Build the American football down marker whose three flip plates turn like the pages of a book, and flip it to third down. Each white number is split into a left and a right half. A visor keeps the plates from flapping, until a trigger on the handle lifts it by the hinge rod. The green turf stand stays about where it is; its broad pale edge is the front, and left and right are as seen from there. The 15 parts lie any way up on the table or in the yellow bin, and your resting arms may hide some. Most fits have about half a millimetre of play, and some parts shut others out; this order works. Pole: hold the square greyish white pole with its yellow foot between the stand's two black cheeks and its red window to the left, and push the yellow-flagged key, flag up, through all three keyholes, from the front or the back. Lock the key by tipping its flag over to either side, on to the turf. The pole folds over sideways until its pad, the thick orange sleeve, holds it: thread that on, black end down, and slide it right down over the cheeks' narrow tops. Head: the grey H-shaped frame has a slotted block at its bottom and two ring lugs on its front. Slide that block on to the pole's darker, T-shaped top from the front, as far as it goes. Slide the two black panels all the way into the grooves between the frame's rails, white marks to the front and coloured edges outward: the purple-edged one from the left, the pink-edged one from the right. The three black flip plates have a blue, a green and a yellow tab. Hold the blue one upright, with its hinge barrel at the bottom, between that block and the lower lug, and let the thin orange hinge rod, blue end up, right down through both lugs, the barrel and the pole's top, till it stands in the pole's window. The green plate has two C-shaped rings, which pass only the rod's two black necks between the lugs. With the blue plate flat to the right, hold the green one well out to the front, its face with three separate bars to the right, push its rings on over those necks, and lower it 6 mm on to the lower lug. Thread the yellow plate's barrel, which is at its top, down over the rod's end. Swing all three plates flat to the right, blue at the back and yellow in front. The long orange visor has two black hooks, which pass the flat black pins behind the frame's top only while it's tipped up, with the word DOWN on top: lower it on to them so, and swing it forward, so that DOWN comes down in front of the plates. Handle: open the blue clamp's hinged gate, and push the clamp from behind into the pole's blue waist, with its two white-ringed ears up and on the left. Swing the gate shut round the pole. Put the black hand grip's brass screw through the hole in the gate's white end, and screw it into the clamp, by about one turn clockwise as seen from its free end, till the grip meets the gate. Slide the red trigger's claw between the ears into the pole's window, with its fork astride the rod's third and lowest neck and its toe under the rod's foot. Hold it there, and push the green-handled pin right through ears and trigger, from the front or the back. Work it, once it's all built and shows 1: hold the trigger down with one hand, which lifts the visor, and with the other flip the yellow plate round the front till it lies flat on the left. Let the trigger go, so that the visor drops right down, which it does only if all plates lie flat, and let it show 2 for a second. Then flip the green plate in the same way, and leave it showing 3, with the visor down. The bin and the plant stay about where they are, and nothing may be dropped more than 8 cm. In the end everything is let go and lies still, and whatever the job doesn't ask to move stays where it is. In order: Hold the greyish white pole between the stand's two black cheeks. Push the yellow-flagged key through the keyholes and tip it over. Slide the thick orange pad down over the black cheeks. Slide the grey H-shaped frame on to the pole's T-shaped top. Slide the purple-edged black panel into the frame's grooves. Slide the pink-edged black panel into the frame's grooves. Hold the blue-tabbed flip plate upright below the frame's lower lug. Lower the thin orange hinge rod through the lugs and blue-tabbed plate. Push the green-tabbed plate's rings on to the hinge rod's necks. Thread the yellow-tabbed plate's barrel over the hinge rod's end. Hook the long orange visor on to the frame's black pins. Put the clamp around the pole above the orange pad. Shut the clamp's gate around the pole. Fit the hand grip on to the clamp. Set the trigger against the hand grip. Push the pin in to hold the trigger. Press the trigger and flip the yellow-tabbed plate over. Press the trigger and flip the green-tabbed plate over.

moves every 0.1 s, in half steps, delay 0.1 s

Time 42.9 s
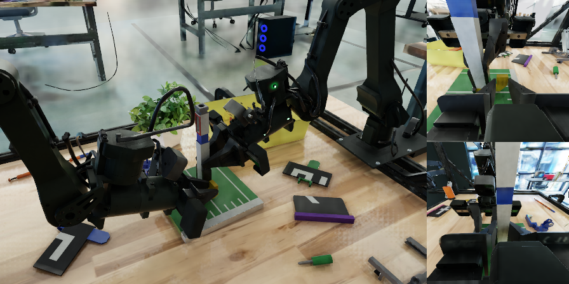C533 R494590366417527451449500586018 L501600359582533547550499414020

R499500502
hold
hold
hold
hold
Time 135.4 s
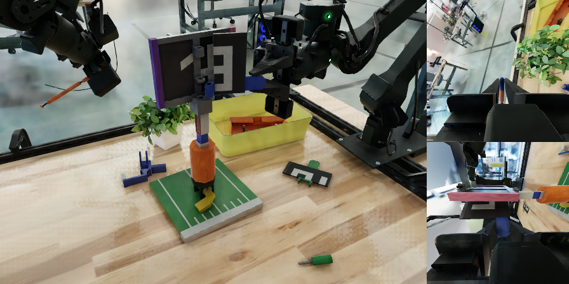C533 R517552370425501434501600500023 L446558415520558579554561442008

L553400489535498485493
L556400484535498484493
L556402479532498480493
L555404475529498479493
L556404469529498477493
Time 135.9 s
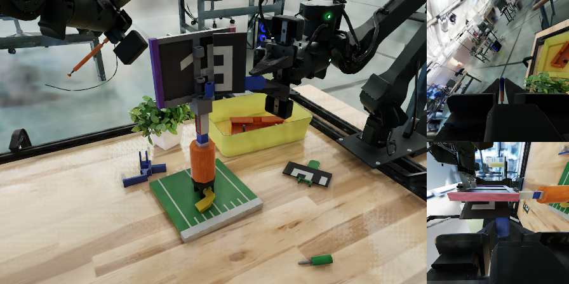C533 R517552370425501434501600500023 L462532412525526593564568464008

L554408465526498476493
L555410461524498474493
L554412457521498473493
L554418451519498472493
L551420447516498470493
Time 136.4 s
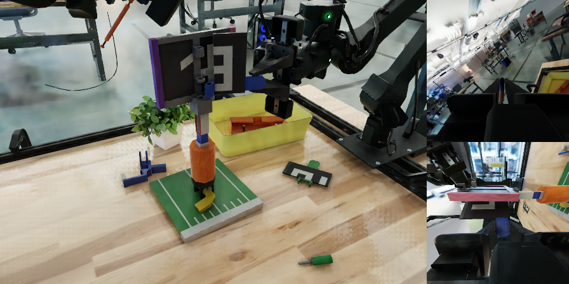C533 R517552370425501434501600500023 L477510402526500596578558479008

L548424438513500467493
L545426435513500465493
L541430427510500462493
L540434422507500460493
L534444417502500458493
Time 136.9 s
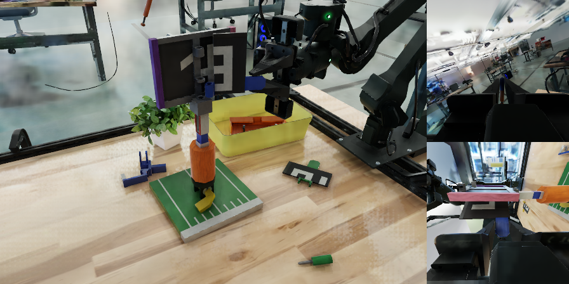C533 R517552370425501434501600500023 L490492384523482596592535484008

L532452411497502455493
L532472409491502455493
L534490409487502456493
L521516450490500474493
L507532490495500489493
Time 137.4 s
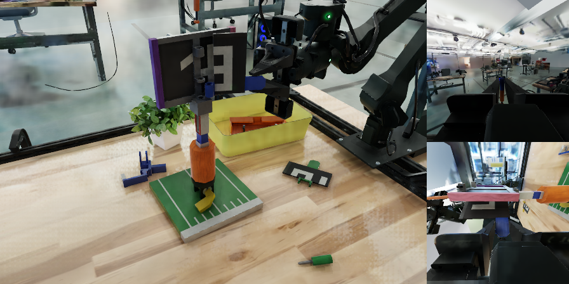C533 R517552370425501434501600500023 L498486363517480597598500483008

L495536520
L488528524
L489514514
L495502506
L499496498
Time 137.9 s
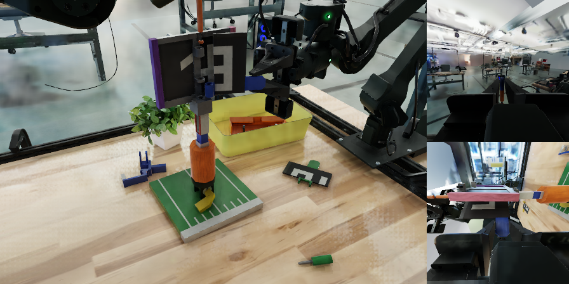C533 R517552370425501434501600500023 L496492368516482597599499483008

hold
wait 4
R501500489496514499490
R503502480494528500490
R502500472494540500490
R500500471494544502490
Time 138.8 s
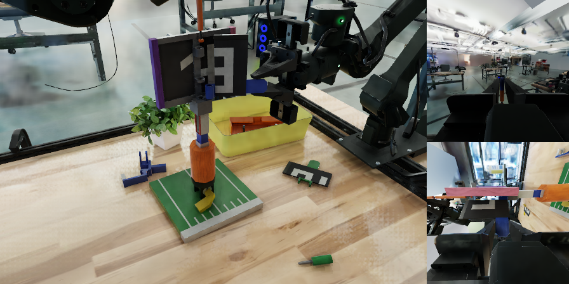C533 R517552366415499447501600497023 L496492367516481597599498483008

R498500473496540501490
R496498480498536499490
R499498488498520499490
R499500496500506500490
hold
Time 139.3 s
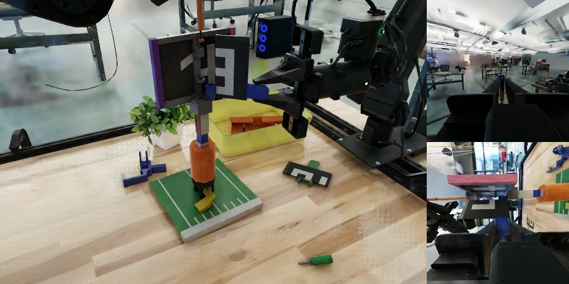C533 R517552362405498469500600496023 L496492367516481597599499483008

hold
hold
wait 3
R498498501
R494496502499502498490
R494498502
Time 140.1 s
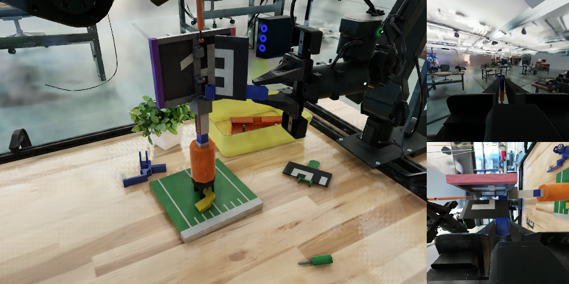C533 R516552362405499468500600496023 L496492367516481597599499483008

R492498502
R490498503
R490500503
R490498503
R490498503
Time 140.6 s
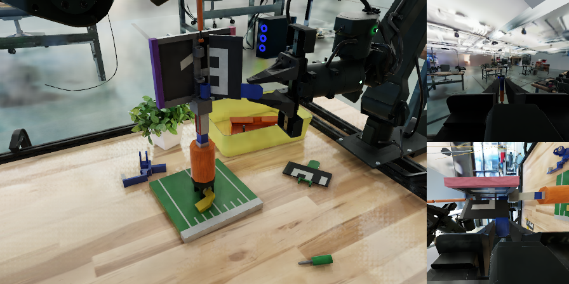C533 R514552363405499469501600496023 L496492367516481597599499483008

R490498503
R494500502
R498498501
hold
hold
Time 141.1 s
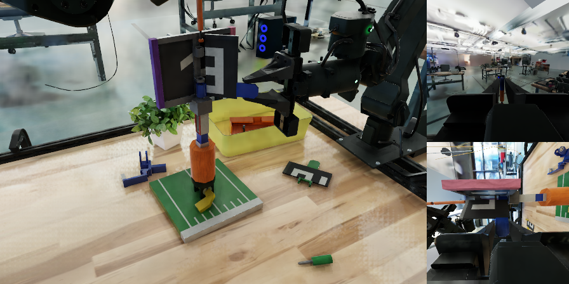C533 R513551363405499469501600496023 L496492367516481597599499483008

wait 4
R500502500
R500504500502500501490
R500504500
R500506500
R500504500
hold
hold
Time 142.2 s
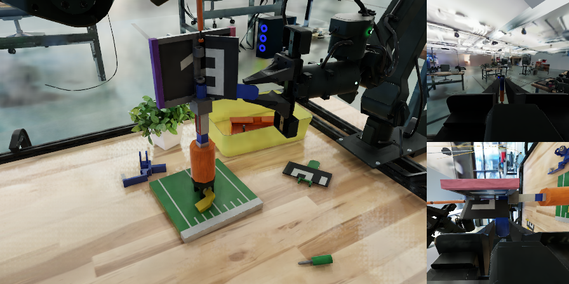C533 R513552363405499469500600496023 L496492367516481597599499483008

hold
L500500508497498503493
L497498520490498503493
L498498515492500502493
L499502504
hold
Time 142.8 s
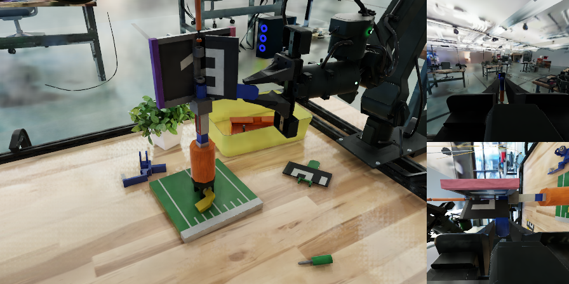C533 R513552363405499469500600496023 L496492370516486598599500484008

hold
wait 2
L502504499
L502508499
L500508500
L500508500
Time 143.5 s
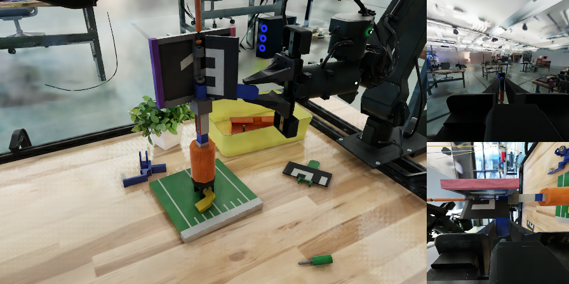C533 R513552363405499469500600497023 L496493370516486598599500484008

L500510500
L500510500
L500510500
L500510500
L500510500
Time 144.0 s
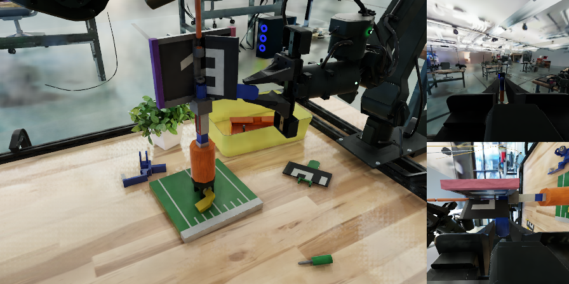C533 R513552363405499469500600497023 L496495370516486598599500484008

L500504500
hold
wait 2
L500508500
L500514500
L500520500
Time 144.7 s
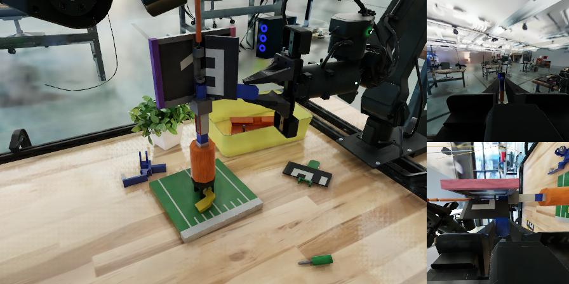C533 R513552363405499469500600497023 L496497369516486598599500484008

L502520499
L502520499
L500518500
L501520502
L501518502
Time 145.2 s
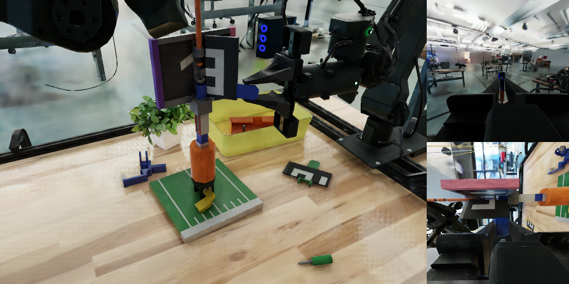C533 R513552363405499469500600497023 L496502369516486598599500484008

L501520502
L502520499
L502520499
L502520499
L502520501
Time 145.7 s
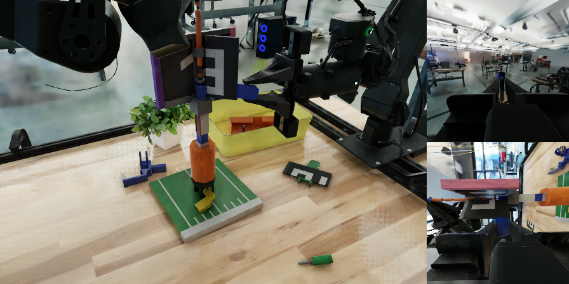C533 R513552363405499469500600497023 L496506369516486598599499484008

L502520501
L502520499
L500520500
L500520500
L502522499
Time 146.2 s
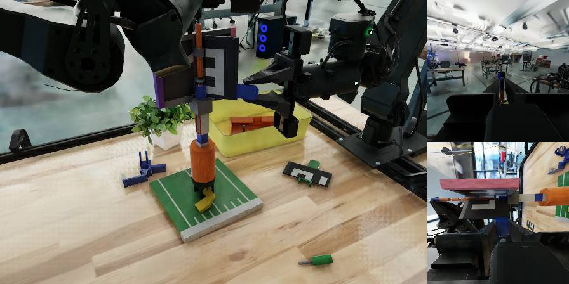C533 R513552363405499469500600497023 L496511369516485598599499483008

L502522499500500500493
L502520499
L501520502
L501520502
L502522499
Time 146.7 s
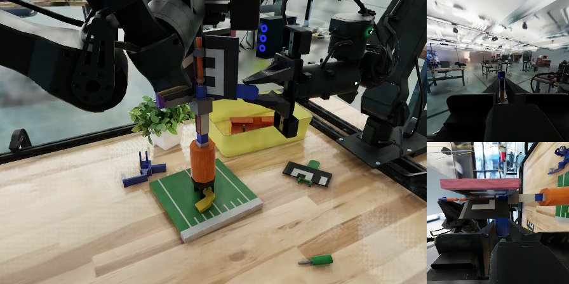C533 R513552363405499469500600497023 L496515369516485598599499483008

L502520499
L502520499
L500518500
L500520500
L501520502
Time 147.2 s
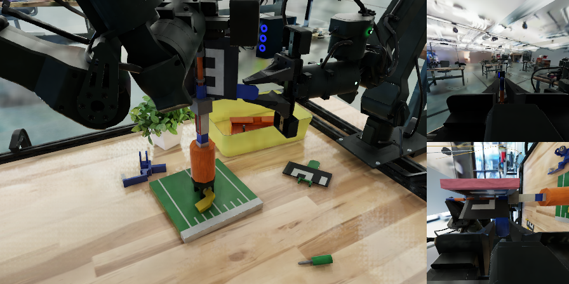C533 R513552363405499469500600497023 L496520369516485598599499483008

L502514501
L501512502
L500510500
L502514499
L502508499
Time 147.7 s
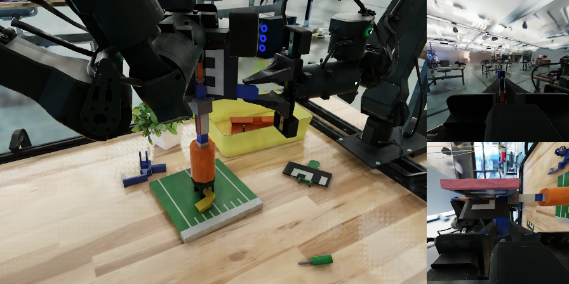C533 R513552363405499469500600497023 L496523369516485598599499483008

L500508500
L500510500
L500512500
L500510500
L500508500
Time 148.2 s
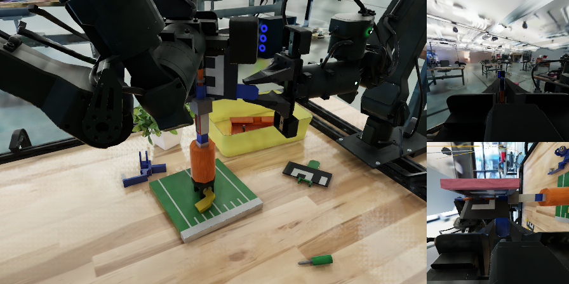C533 R513552363405499469500600497023 L496525369516485598599499483008

hold
hold
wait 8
R500500506500488500490
R502500514500476500490
R504502520502466499490
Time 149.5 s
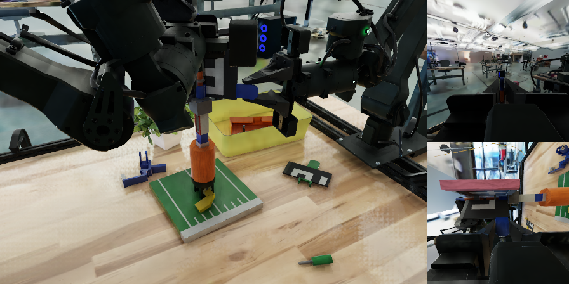C533 R513552364408499462500600497023 L496526369516486598599499484008

R504502520502464499490
R502502520500462500490
R500502521500462500490
R500504521501462502490
R498502521501464502490
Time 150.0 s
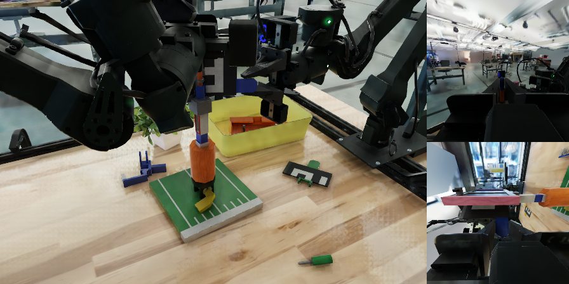C533 R513552369423499437501600497023 L496526369516486598599499484008

R497502520502466499490
R497502518502470499490
R497500509500484500490
hold
hold
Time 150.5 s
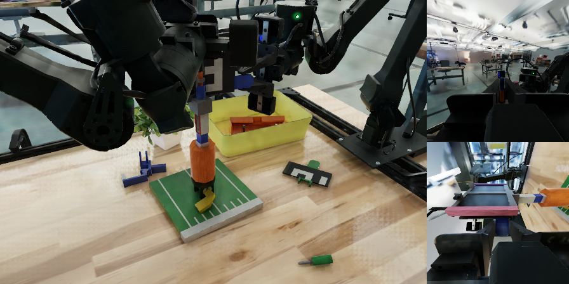C533 R513552373439498421501600497023 L496526369516485598599499484008

hold
hold
L500500500502500499523
L499498502502498499523
R500500500500500500519 L496506480500500500518
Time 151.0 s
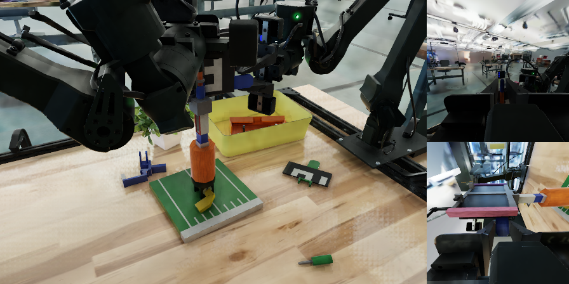C533 R512552373438498421501600497023 L496526369516485598599499484019

R500500500500500500519 L494508458
R513500517500500500517 L492510450
R527500534 L491508455
R530502539 L495506474
R530500537 L498502492
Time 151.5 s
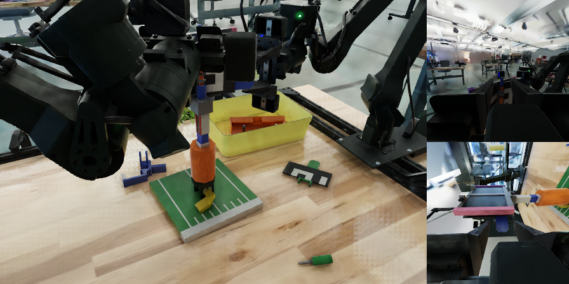C533 R516553378438498422501600497041 L495527359517484597599499483029

R519498522
R508498506
hold
hold
hold
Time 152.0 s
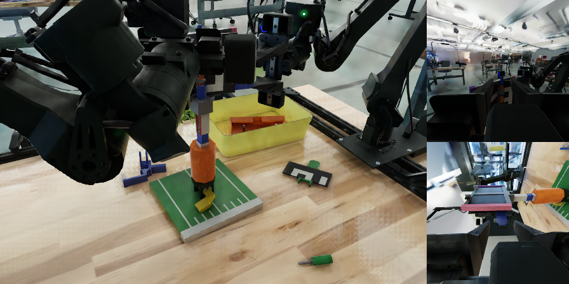C533 R518553381438498421501600497041 L495527359516484597599499483029

R490514509505512490506
R478528517511524482506
R481568522527534465513
R492592523538536453510
R517616514550524444513
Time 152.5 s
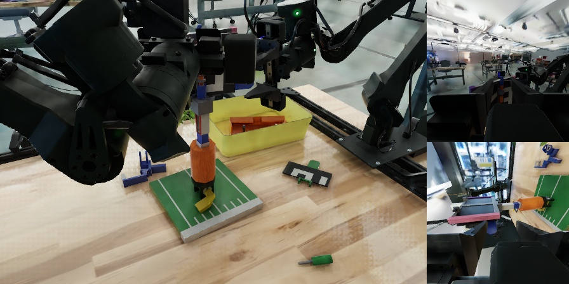C533 R516562384428519434519598508053 L495527359516484597599499483029

R534618501555508440508
R555610494558492441510
R565602493558484443507
R575584501560474449509
R581572505560466449506
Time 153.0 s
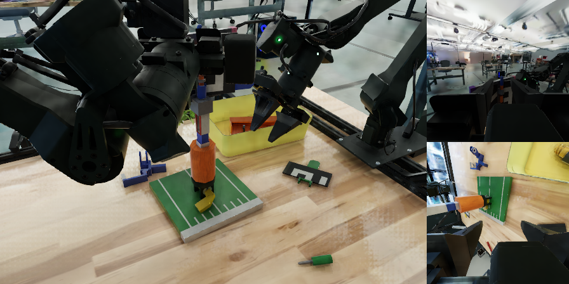C533 R530592384457582463562557555071 L495527359516484597599499483029

R582550516557462454507
R581536522554460457500
R561518522541468469500
R543508519529474477500
R519502509516486489500
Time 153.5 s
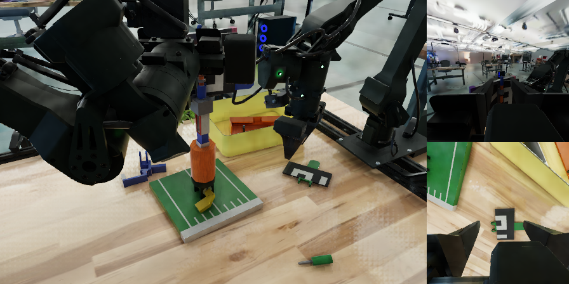C533 R547600389495600493551509586077 L495527359516484597599499483029

R507500502505496496500
hold
hold
hold
hold
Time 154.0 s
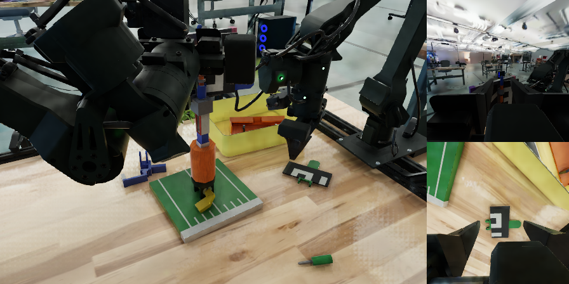C533 R548600389496600496549506587077 L495528359516484597599499483029

hold
R499522496
R497546497
R499556496499500502500
R499554496
R499532498
R500510500
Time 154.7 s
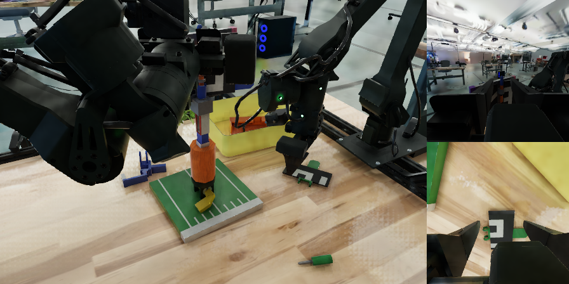C533 R547610388494600495549507587077 L495528359516484597599499483029

hold
hold
hold
hold
R499504498
R499508498
